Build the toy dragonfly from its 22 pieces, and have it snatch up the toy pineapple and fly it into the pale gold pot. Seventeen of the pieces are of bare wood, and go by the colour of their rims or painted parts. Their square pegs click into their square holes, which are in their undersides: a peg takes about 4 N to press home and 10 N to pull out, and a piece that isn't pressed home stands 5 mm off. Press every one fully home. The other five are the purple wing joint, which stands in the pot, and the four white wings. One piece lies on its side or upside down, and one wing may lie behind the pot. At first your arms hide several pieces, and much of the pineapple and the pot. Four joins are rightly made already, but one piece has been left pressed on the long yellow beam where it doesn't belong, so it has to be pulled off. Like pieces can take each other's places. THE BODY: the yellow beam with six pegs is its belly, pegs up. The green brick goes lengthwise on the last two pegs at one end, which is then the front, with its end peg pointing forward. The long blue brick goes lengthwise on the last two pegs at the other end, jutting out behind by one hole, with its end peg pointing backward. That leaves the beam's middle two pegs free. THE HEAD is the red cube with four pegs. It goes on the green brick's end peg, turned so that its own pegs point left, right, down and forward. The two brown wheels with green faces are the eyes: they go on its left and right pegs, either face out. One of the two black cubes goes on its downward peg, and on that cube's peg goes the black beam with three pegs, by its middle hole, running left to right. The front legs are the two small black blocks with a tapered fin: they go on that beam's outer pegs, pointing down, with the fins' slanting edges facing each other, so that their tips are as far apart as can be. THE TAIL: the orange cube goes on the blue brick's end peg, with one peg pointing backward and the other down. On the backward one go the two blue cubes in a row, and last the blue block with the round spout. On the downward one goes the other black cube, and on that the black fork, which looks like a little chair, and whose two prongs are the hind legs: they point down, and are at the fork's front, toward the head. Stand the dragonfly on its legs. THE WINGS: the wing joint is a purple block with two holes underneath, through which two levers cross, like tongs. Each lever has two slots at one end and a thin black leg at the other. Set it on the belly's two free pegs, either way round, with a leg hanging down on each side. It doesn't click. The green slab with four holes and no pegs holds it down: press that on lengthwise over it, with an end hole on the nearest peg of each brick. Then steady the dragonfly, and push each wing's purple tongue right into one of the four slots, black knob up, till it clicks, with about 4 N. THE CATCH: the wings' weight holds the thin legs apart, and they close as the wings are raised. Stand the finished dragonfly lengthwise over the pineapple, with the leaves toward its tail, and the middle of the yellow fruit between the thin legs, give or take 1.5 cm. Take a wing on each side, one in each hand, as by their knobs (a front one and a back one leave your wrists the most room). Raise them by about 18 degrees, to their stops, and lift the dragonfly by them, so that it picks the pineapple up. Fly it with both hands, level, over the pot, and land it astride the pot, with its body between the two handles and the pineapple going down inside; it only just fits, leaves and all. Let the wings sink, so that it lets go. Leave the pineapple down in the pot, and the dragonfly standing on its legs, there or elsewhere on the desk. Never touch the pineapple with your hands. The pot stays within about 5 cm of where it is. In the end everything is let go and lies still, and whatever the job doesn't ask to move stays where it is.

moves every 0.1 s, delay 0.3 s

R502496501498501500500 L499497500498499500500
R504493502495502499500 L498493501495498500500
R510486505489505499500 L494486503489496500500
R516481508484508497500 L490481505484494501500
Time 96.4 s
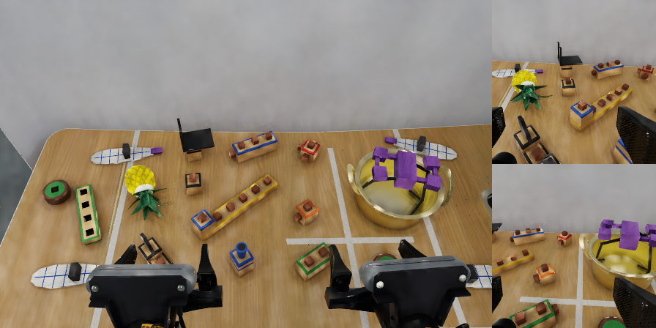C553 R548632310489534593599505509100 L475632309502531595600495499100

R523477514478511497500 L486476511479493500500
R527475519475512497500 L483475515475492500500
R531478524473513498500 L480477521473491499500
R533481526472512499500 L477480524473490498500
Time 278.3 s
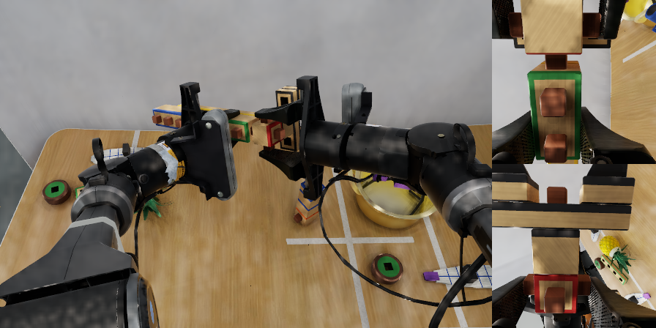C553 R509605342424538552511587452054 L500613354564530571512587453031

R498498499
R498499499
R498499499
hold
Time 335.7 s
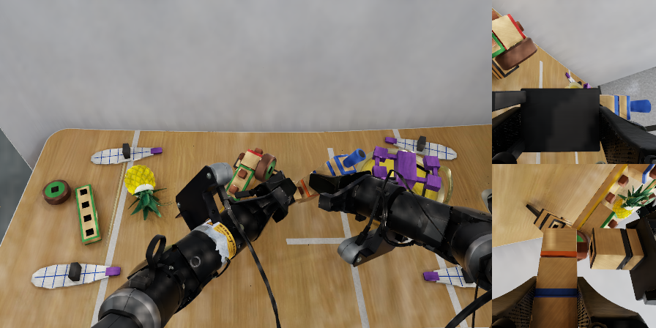C553 R532629338438544565422456455031 L515626330561531573552415493065

L505502502
L505502502
L505502502
L504501501
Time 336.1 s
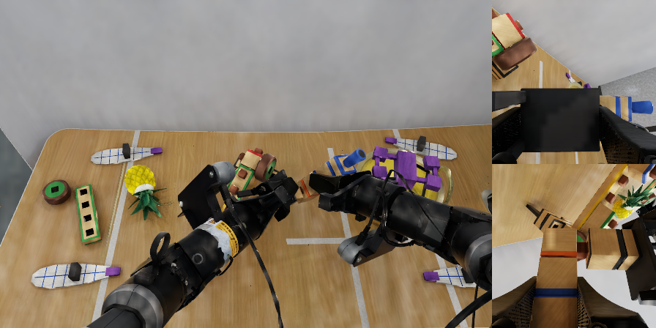C553 R532629338438544565422456455031 L516626330561531573552415494065

R498498499 L503501500
R497498498 L502500500
R497498498 L502500500
R497498498 L502500500
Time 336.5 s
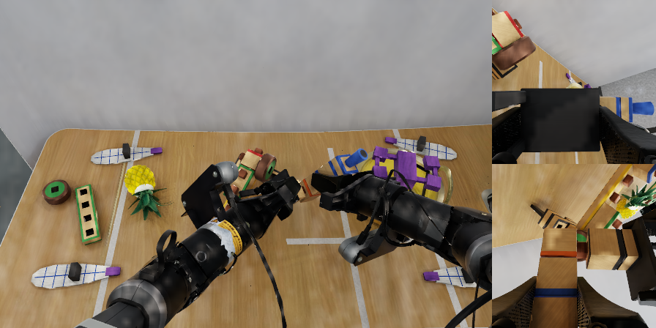C553 R533629339439545566421457456031 L517627331560531573552415494065

R497498498 L502501499
R497498499 L502500499
R497498499
R497498499
R498498499
R498498499
R498499499
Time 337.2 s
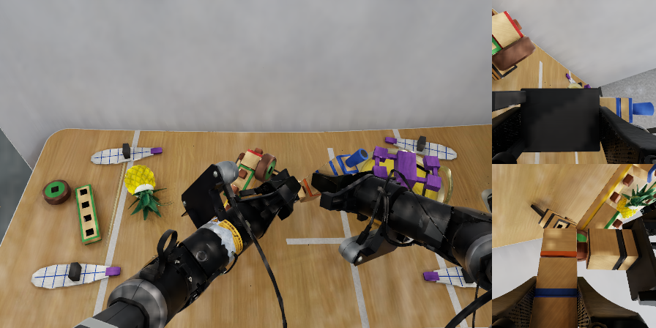C553 R533629339439545566421456457031 L517627331560531573552415494065

R498499499
R498498499 L498498498
R498499499 L494496496
R498499499 L493495495
L493495495
L495496496
R502501501 L497497497
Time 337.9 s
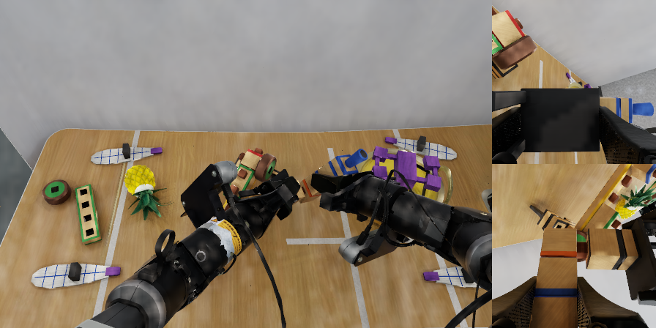C553 R533629339438544565422456456031 L517627331561532573551414495065

R503501502 L497498498
R503501502 L497498499
R503501502 L497498499
R503501502 L497498499
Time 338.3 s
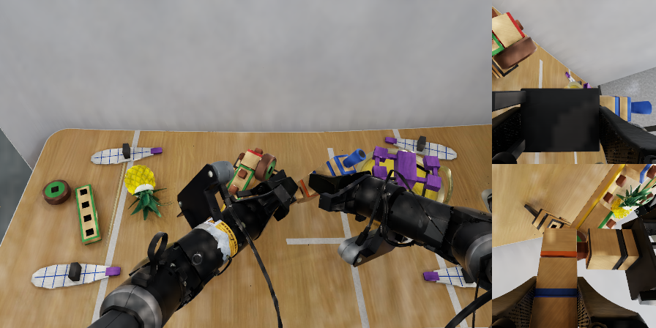C553 R532628338437543564423455455031 L516626330561532572551414494065

R506502503500503498490 L497498499
R507503503500503498490 L498499499
R506503503500503498490 L498500499
R506503503500502498490
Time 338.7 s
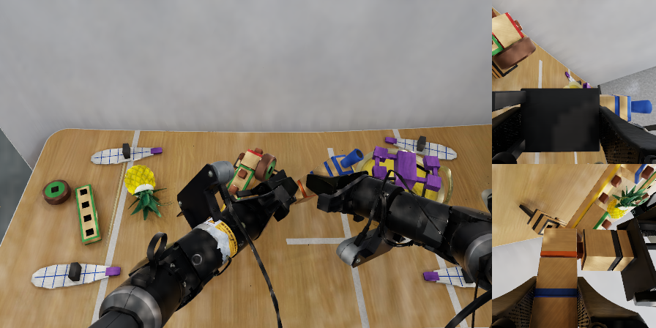C553 R531628338436543563424455453031 L516626330561532572552415494065

R505503502
R503501502
R502501501
hold
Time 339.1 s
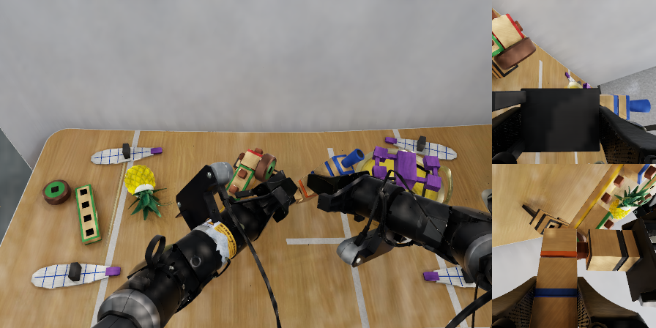C553 R532628338437544564423455454031 L515626329561532573552415494065

hold
hold
hold
hold
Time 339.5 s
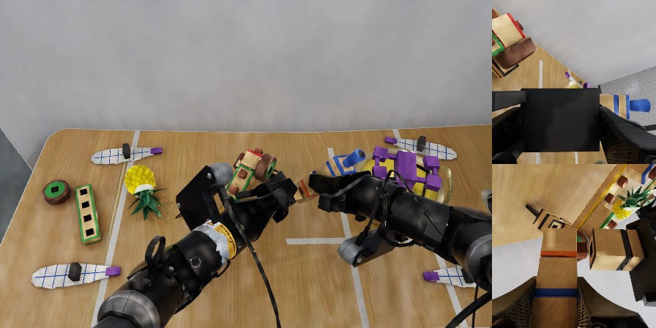C553 R532629338437544564422456454031 L515626329561532573552415494065

L500499501
L501498501
hold
hold
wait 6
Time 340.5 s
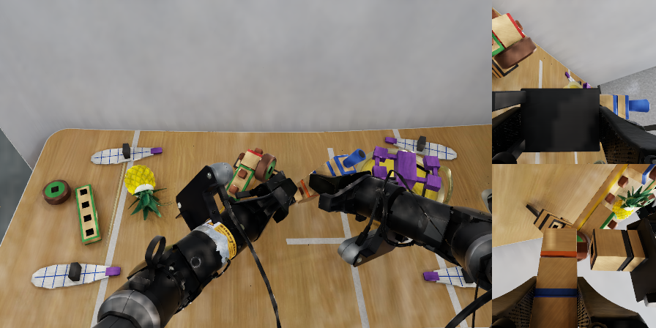C553 R532629338438544565422456455031 L516626329561531573552415494065

hold
hold
L501501500
L501501500
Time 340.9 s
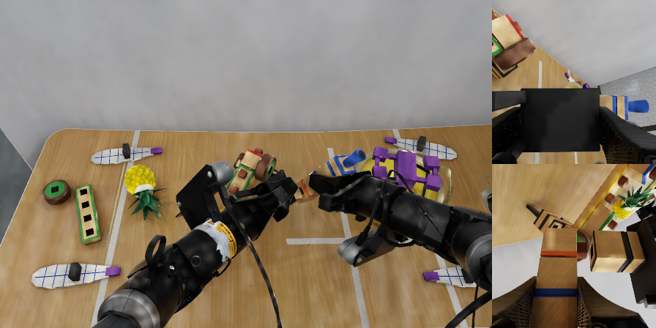C553 R532629338438544565422456455031 L516625330561531573552415494065

L502502501
L503504501
L503505502
L503506502
L504507502
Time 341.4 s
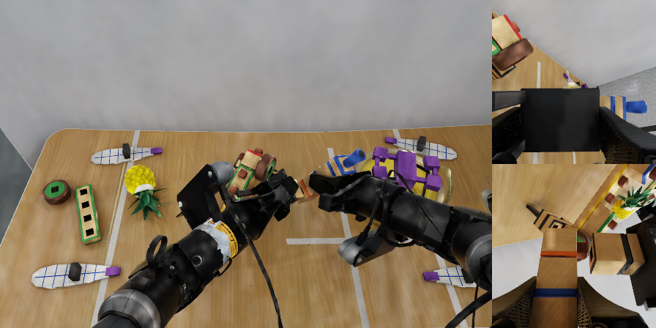C553 R532629338438544565422456455031 L516625330561530573551414493065

L505507502
L503506502
L502506502
R498499499 L502505501
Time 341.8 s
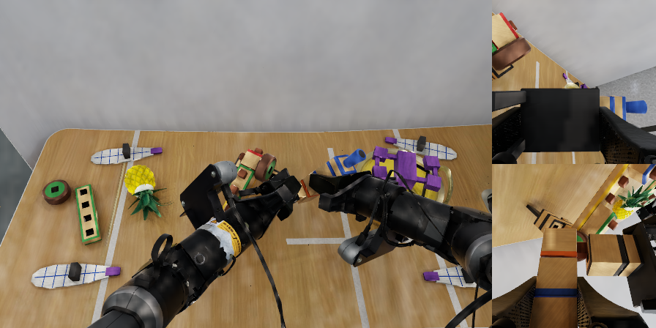C553 R533629338438544565422456455031 L517625330561530573551414493065

R498499499 L502505500
R498499499 L502505500
R498499499 L501505500
R498499499 L501504500
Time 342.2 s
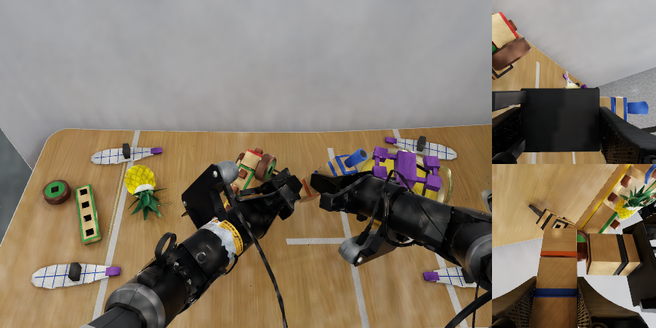C553 R533629339438544565422457455031 L517625330561530574551414493065

R498499499 L501503500
R498499499 L501502500
R497498499 L501502499
R497499499
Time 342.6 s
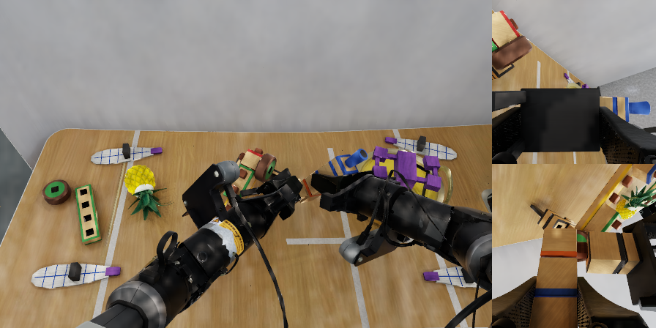C553 R533629339439545565421457456031 L518626331561531573551415493065

hold
hold
R498499499500499501490 L501501500
R495498497500498501490 L502501500501499500490
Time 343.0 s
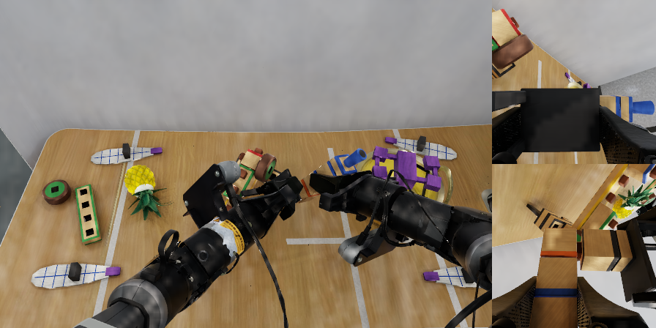C553 R533629338438544565422456455031 L518627331561531573552415494065

R492497495500497502490 L504502501
R490495494500495503490 L504503501
R489495493501495503490 L504502501499501501490
R488494493501495503490 L503501500
R488495492501495503490 L502501500499500502490
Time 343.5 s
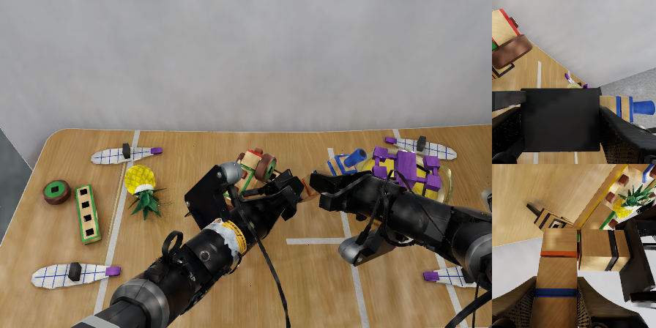C553 R532629338437544565422456455031 L518627331560531574552415493065

R489495492501495503490 L502502499500499502490
R488495492501494503490 L501503499501500501490
R488495492501494503490 L500503499502500499490
R488495492501494504490 L499503499501502498490
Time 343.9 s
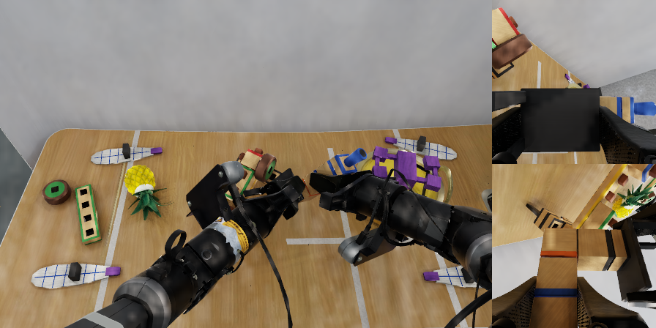C553 R533628339438544565422456455031 L519627331560531574552415494065

R488495492501495503490 L500502500500503499490
R489496493500495503490 L500501501498503500490
R490496493499496504490 L501500501497503502490
R491496494500496503490 L502501500498501502490
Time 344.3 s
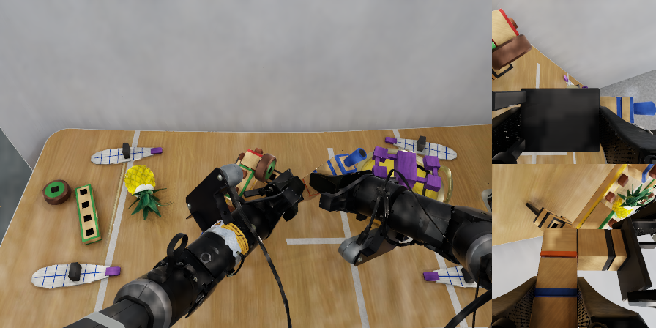C553 R532628338437543565423456454031 L518627331560529575551414492065

R490497494500496502490 L503503499
R497500498500499500490 L500502499500499501490
R504504502500502498490 L498500500500498501490
R504503502 L498500500
